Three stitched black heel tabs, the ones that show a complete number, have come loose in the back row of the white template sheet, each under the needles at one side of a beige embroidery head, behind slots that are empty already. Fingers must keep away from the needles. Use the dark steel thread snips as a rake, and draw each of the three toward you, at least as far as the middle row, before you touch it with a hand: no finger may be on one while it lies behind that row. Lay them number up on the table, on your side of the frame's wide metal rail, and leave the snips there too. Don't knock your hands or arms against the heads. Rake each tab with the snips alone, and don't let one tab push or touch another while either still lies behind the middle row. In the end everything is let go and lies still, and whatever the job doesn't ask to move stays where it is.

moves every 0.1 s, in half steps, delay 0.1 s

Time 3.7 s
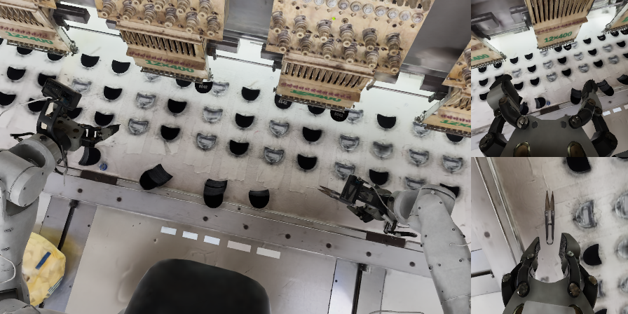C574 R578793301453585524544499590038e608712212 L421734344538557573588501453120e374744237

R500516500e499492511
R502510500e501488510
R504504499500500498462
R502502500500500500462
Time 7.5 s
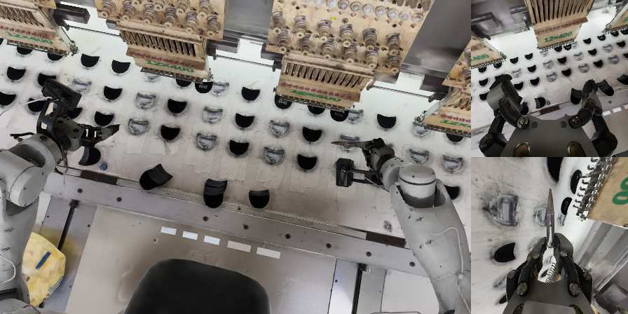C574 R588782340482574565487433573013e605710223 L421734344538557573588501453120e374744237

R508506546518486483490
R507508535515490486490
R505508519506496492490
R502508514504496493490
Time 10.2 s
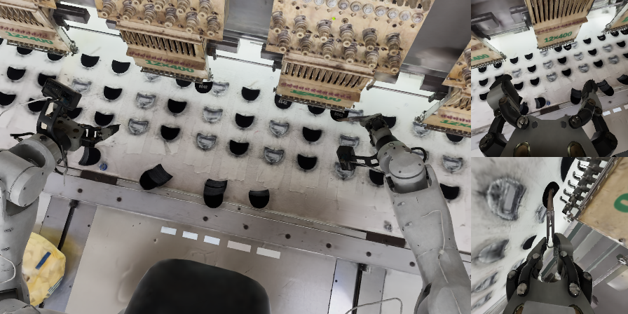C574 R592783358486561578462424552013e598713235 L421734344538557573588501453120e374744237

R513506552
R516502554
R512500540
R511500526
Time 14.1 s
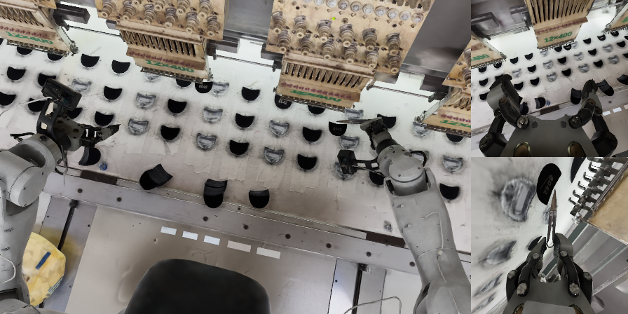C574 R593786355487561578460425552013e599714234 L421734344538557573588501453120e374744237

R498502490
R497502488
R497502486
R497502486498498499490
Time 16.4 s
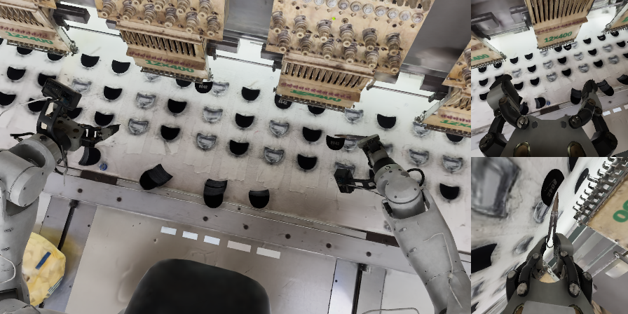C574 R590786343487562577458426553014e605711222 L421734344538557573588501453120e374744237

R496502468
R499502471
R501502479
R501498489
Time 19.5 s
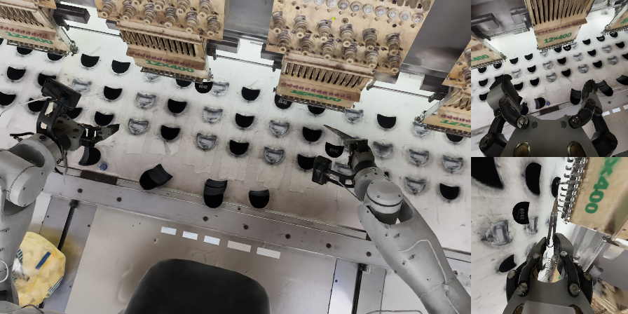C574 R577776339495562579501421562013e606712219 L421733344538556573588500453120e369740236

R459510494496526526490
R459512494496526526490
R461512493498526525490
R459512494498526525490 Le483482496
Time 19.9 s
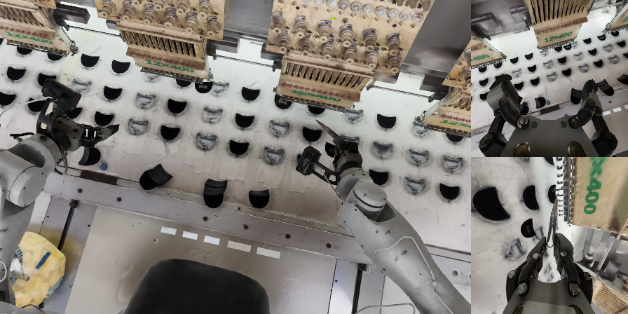C574 R570777338500562578528425560013e604715222 L421733344538557573588501453120e368739236

R459512492496526526490 L506504500500500500460e485482498
R459512492496526526490 L510510499499498502460
R459512494498526525490e482534511 L526516497498498500460
R459512494498526525490e480536511 L539518498498498500460
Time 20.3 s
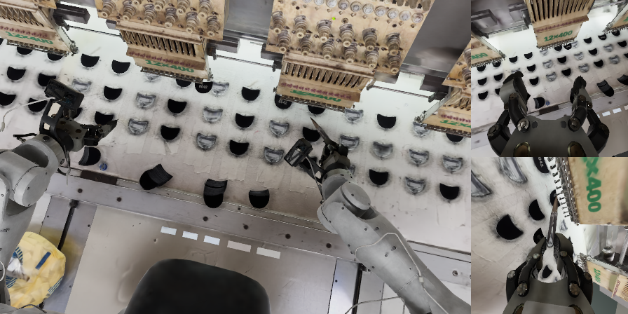C574 R562778337504563577553433552013e601719225 L422735344537557573589500454083e367737236

R459514492497526528490 L551526497498498500461
R459512494496526526490 L559530497496496501476
R459512494498526525490 L565534496496496501491
R459510494498526525490 L565532496496498501500
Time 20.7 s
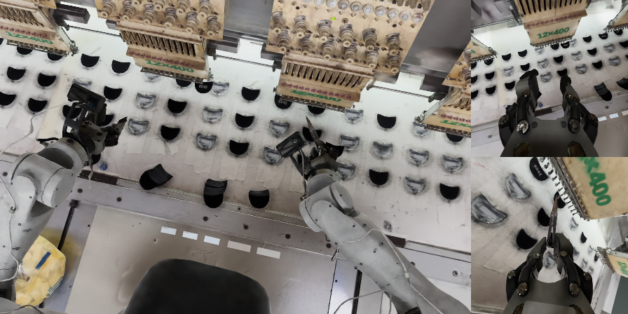C574 R555780336508565575574446539013e597725228 L432741344534560573591500458039e369738240

R461512492496526526490 L564534494496498501500
R459510494496526526490 L563534496496498501500
R459512494498526525490 L563536496496498501500
R461512493498528525490 L559536497496496501500
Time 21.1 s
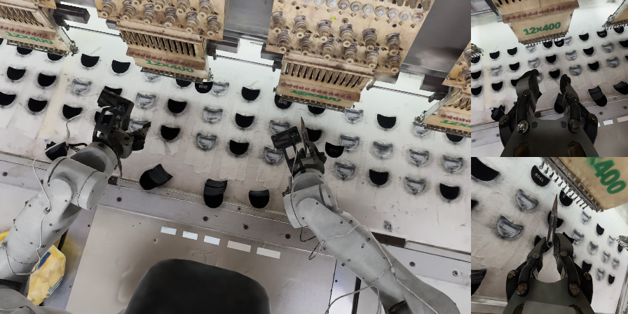C574 R548782335510568573589462523013e593730231 L444748343531562572592500460038e374741245

R463514491496528526490 L561536495494496501500e527508532
R461512493496526526490 L561536497494496501500e529506534
R462514495496526526490e462544504 L559534497496496501500
R462514495498526525490e456548499 L561536497496496501500
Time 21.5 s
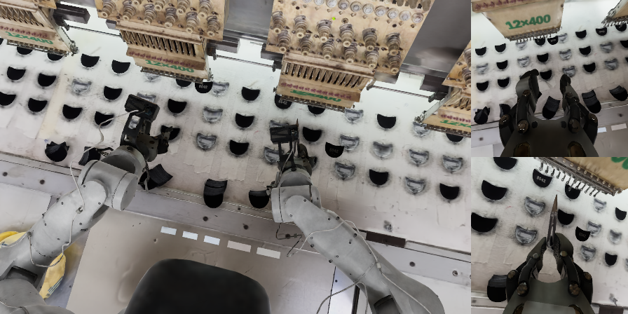C574 R540783334512571569598479504013e587736234 L456756342528565571593500464038e381744251

R460522496498524523490 L561538497494496501500
R458526498497520519490 L559536497494496501500
R473518499499510511490 L534520497
R475520500500506506490e460538490 L531518498
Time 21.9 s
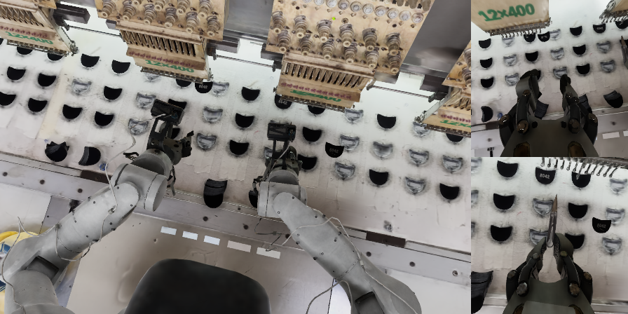C574 R533786334512574567599494489013e578743234 L467763341525567569594500466038e390747256

R476524504500508506490e451544488 L531522500498496500500e520502515
R469530500496506509490 L535524499e524502514
R483520498497504505490 L519512501
R492514500 L515510500498498500500
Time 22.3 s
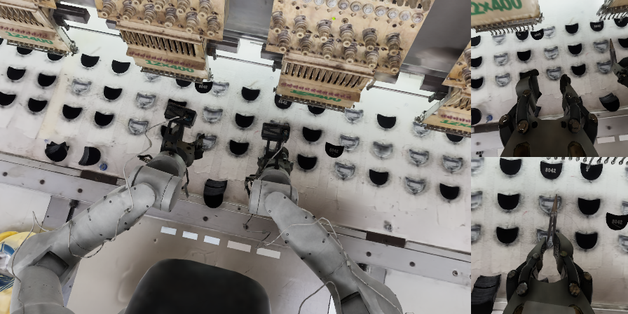C574 R528790335512574566599498485013e571749233 L473767341524569569594500467038e394748258

R492516500500502502490e467528484 L513510503
R492516500e462534479 L515512502
R490520494 L511510501500496500500
R495514497499502502490 L509508502
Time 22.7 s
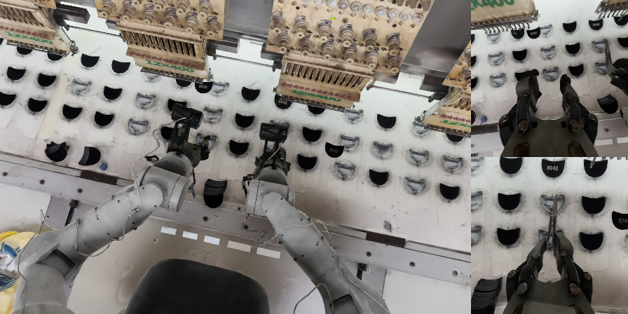C574 R527792335512574566599499484013e567753231 L476768341523569568595500468038e397749259

R496510499 L508506500
R496508499e470520487 L506506500
R498510499e466524482 L507506502e517510494
R497514495 L507506502e517510494
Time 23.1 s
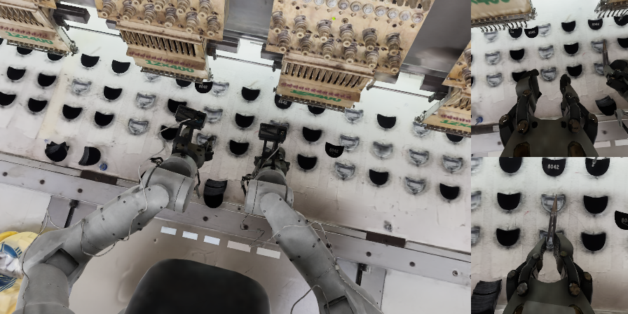C574 R526793335512574566599499483013e564755230 L479770341522569569595500469038e399749259

R499510496 L502506500
R500504498 L496504501
L494502501
L494502501
L495502503
L495502503
L496502501
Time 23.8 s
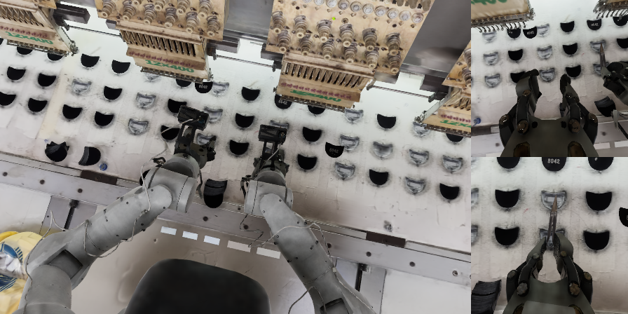C574 R526795335512574566598500483013e562757228 L480770341523569569595500469038e401751258

hold
hold
hold
hold
R500500500500502500524
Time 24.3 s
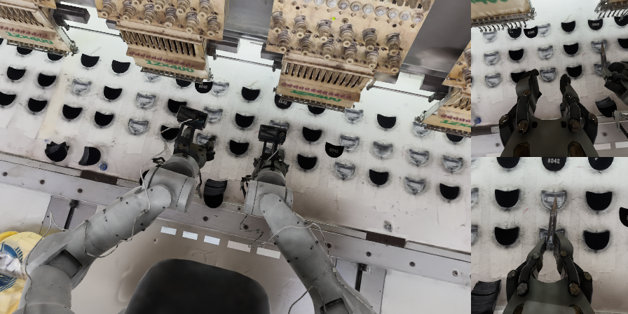C574 R526795335512574566598500483013e561757228 L479771341522569569595500469038e401750258

R500500500500502500524
R500500500498500500518
hold
hold
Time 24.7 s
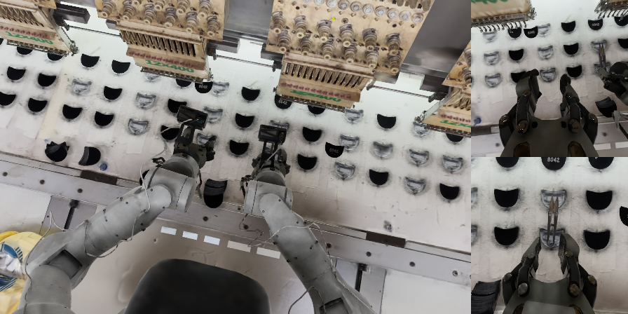C574 R526795335512575565598500482035e561757229 L479771341522569569595500469038e401750258

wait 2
R500496500
R500490500
R502478500
R506470500e490506494
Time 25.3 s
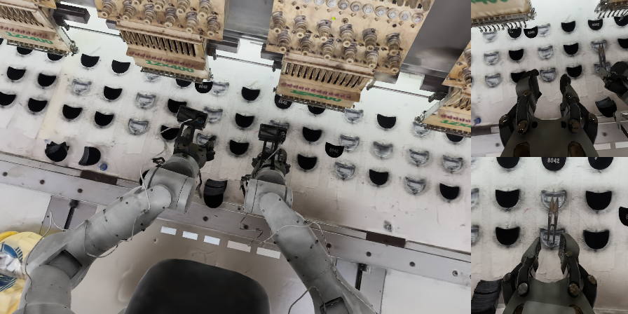C574 R526794335512575565598500482035e561757229 L479771341522569569595500469038e401750258

R513462501e490508492
R511464495
R514468497
R515472500
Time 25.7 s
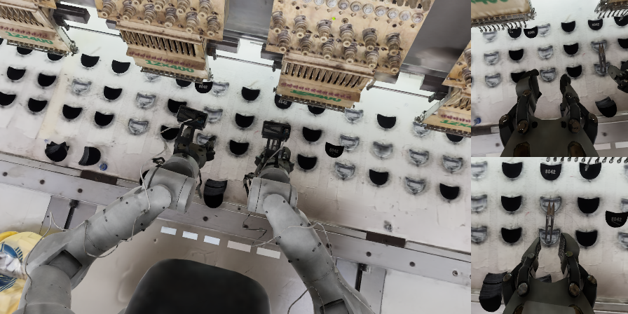C574 R528787334512575565598500482035e561757229 L479771341522569569595500469038e401750258

R509484502
R504492501e495504495
Re492506494
hold
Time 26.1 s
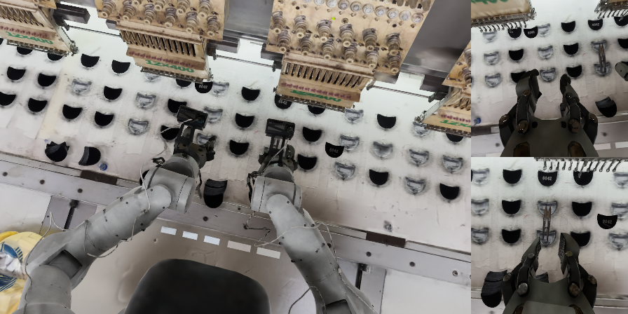C574 R530784334512575565598499482035e562756229 L479771341522569569595500469038e401750258

hold
hold
hold
R506502500500500500533 L506502500498498500500
R513502501498500500533 L512504499
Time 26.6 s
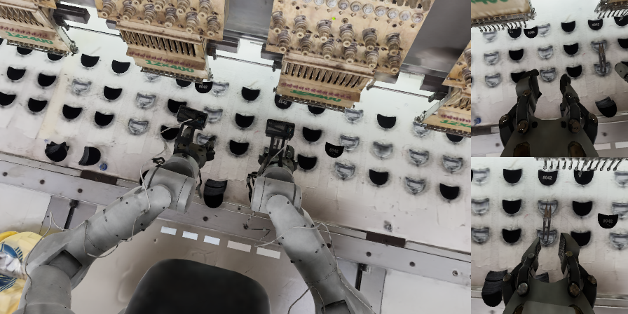C574 R530784334512575565598500482035e561757229 L479771341522569569595500469038e401750258

R530506503494502501521 L532508496494500501500
R546508503492502500505 L544514493492498502500
R564508506490504501500 L558516493492498502500
R570510507488506501500 L566520491490498502500e572508508
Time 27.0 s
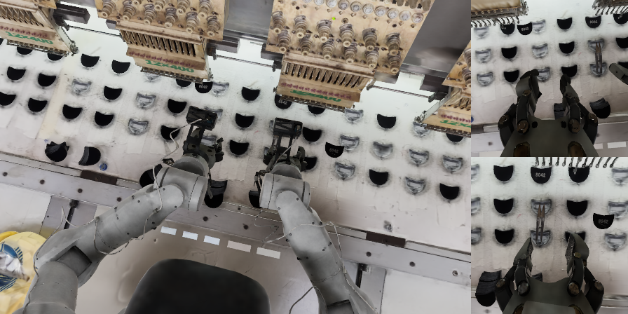C574 R535786334511578562598500482067e564756229 L485773340520572566596499471038e408751261

R574508508488506501500 L568520491491498504500e582508504
R572508508488504501500 L569520488490496502500
R574508508486504502500 L568520491490496502500
R574510508486506502500 L568520491490498502500
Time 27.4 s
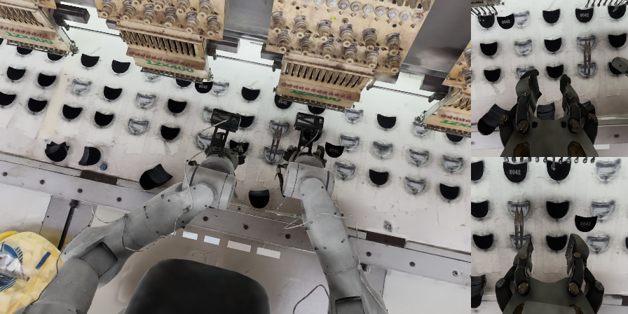C574 R549788335512584553598499480067e568753230 L499777338517577562597499474038e422751262

R576508507488506501500 L568520491490498502500e580494492
R574508506488504503500e537468515 L565520489490498502500e585494484
R547502505494504501500e534472510 L541514490492498502500
R539500507495504497500 L533514493494498501500
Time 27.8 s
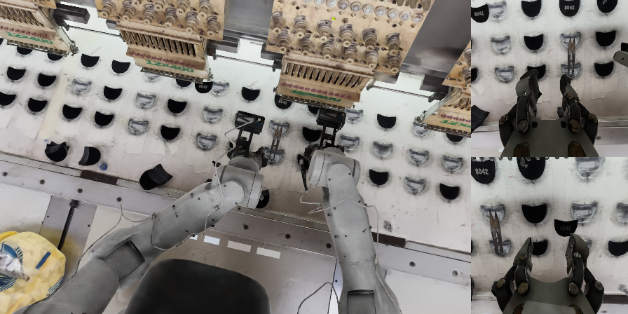C574 R562790336511588546597500477067e573749233 L511781336515581557597499475038e436750261

R528504505494500500500 L538512496494496501500
R532504504494502501500 L542510493494498501500
R521500503 L524504498e535492491
R515498500e521482503 L520504499496500501500e530494488
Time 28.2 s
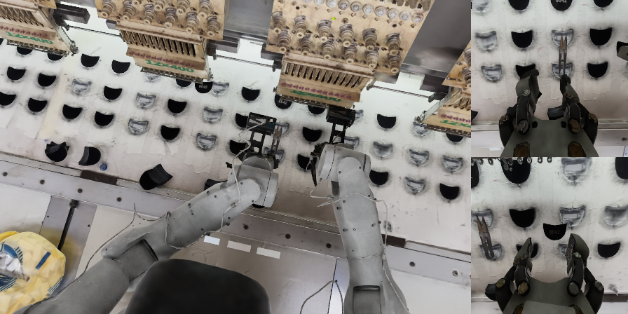C574 R567791337512590542597499476067e575746235 L518783335513583554597499477038e443748261

R511498501e524478504 L522510496
R517498502 L520506497
R509500502498500499500 L516504498499498502500
R506500500 L514502498
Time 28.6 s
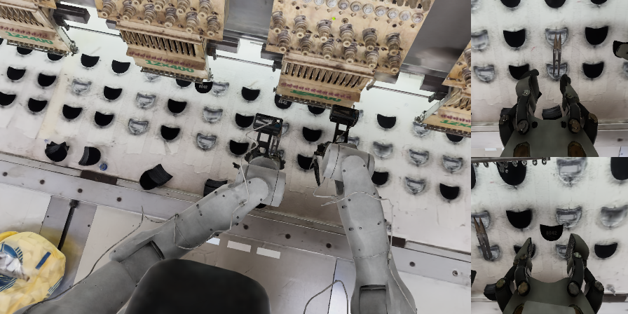C574 R569791337512590542597499476067e578743235 L522785334513584552597499478038e448747260

R504498501 L512500499
Re515484502 L512502499498500500500
Re517482504 L514502498
R509496502 L513500501
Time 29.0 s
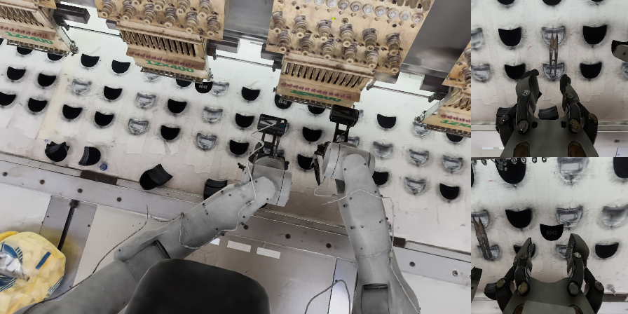C574 R569791336511591541597499476067e579742235 L524786334512585552598500478038e451745260

L506500500
hold
hold
hold
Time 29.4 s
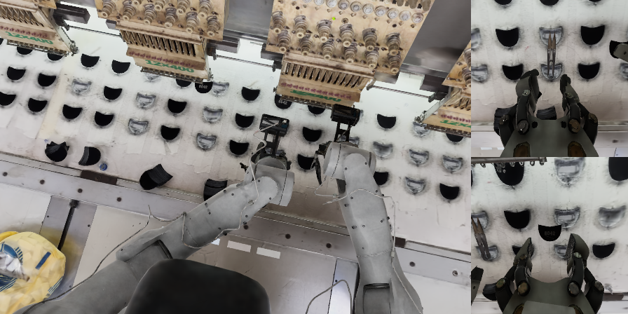C574 R570791337512590541597498476067e580741235 L525786334512585551598500478038e452744260

hold
hold
hold
hold
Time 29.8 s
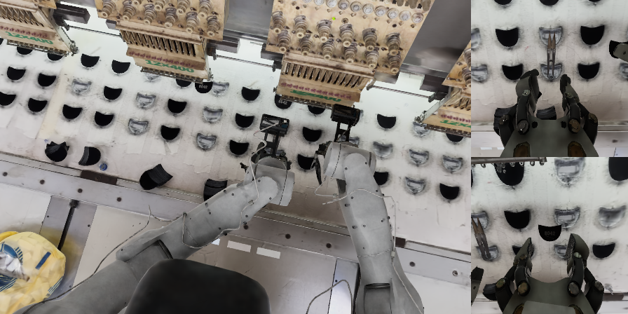C574 R570791337512590541597498476067e580741235 L525786334512585551598500478038e452744260

R503514512 L503516505498506500500
R504526524502500500500 L506532509498512500500
R500526523 L502538508500508500500
R498522515 L499538504
R498516509 L500534500
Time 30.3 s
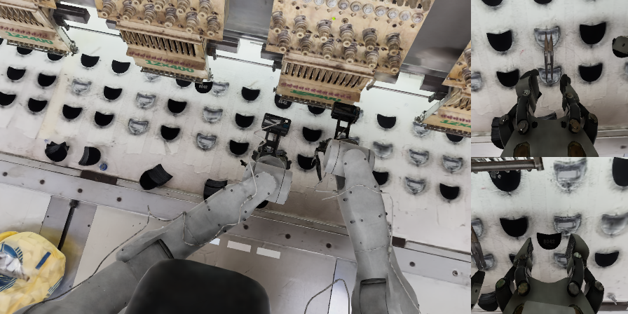C574 R571795340512590542597498476067e578741237 L526791336515585551596499473038e452745260

R497514505 L500526500e498496507
R497512503 L500516500e494496510
R496510501e506494500 L495508503
R496506499500500500495e506494500 L498504500500500502462
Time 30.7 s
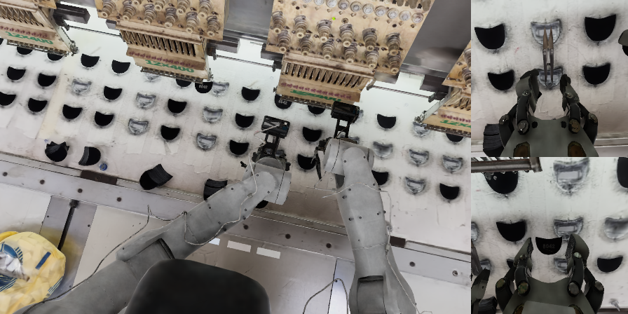C574 R571797341512590542597498476067e577741238 L526795336515585550596499473038e452745260

R499506496500500498495 L498504500500500500462
R499506496498500500495 L500502500500502500475
R497506495498500500495 L500502500500502500488
R497506495498500500495 L498502500500500500488
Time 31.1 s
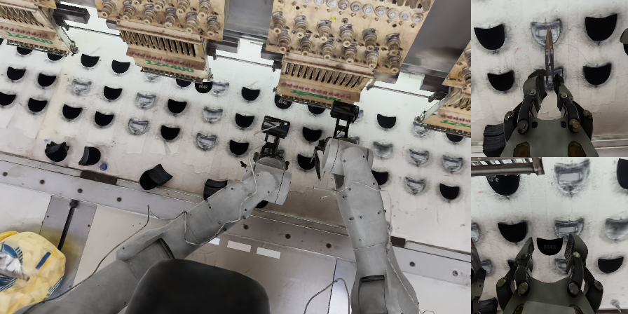C574 R571797342513590543597498475063e578740239 L526796336515585550596499473013e451745260

R497506497498500500495 L498500500500500500488
R497506497498498500495
R497506497498498500495
R497506495498500500495
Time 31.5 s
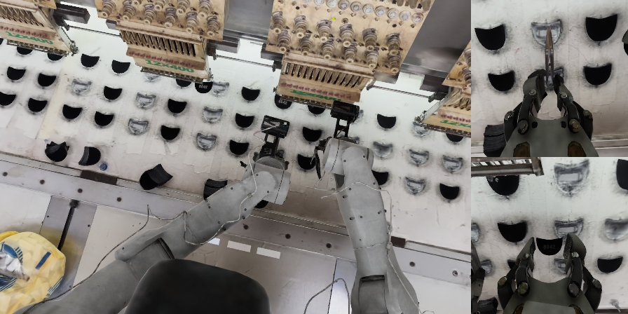C574 R571797342512590543597498476057e578740239 L526796336515585550596499473013e451745260

R497506495498500500495
R497506497498500500495
R497506497500500500495
R495506497500498500495
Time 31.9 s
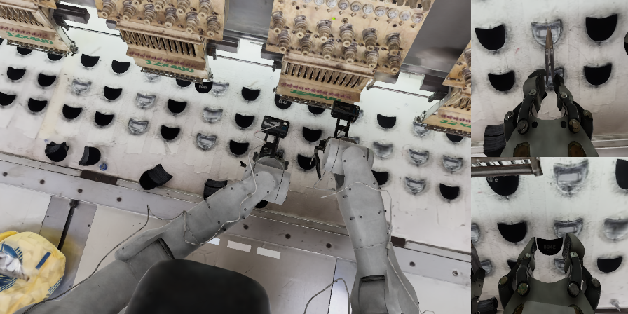C574 R571797342513590543597498475052e578740239 L526796336515585550596499473013e451745260

R495506495498498500495
R497506495498500500495
R497506497498500500495
R497506497498498500508
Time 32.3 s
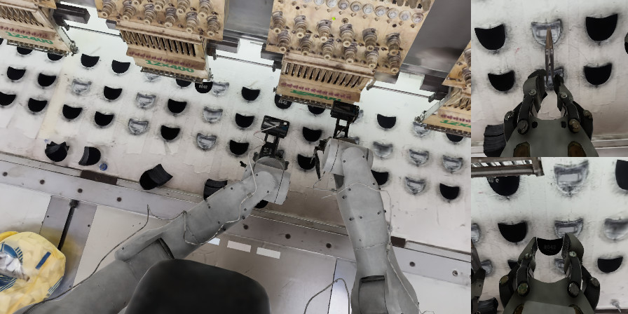C574 R571797342513589543597498475050e578740238 L526796336515585550596499473013e451745260

R497498495 L500492500
R497490495 L500484500
R497474486 L500476502504502499490
R497456480 L500472506505502497490
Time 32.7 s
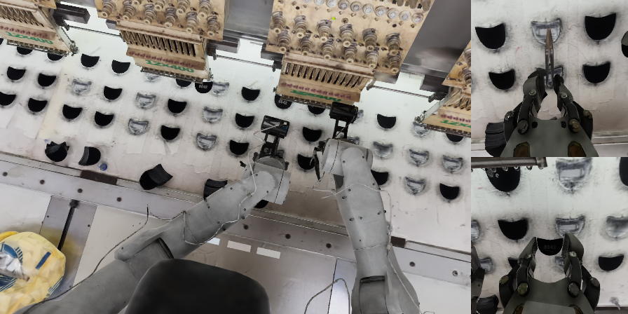C574 R570796340512590541597498476050e578740238 L526794336515585550596499472013e450745260

R499466490 L496468507510506491490
R502486500 L492464510515512486490
R502496501e513486501 L487468514522516482490e435534490
R503494503e513484503 L485474514522514480490e434534484
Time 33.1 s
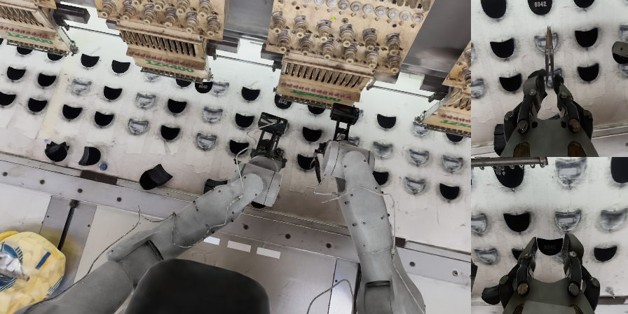C574 R569793338512590541597498476050e581739236 L525787338525579556594494466013e444748259

R506490507 L486486508515510488490
R503490505 L489488505512508489490
R499494502 L492486508512508489490
L488490509512506489490
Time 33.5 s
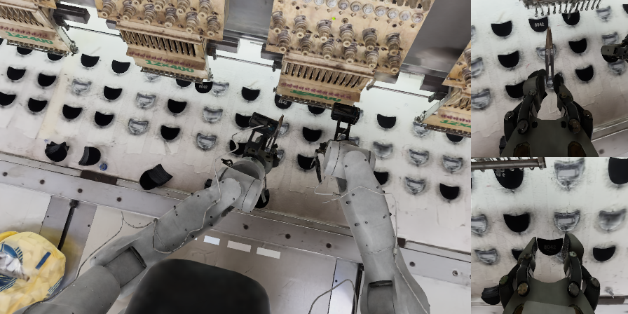C574 R570792338512590542597498476050e582738237 L523783339538569562590489457013e435753257

L492490508510506491490
L493494504507504494490
Re511486503 L493492506506504492490
Re511484503 L493490506508506492490
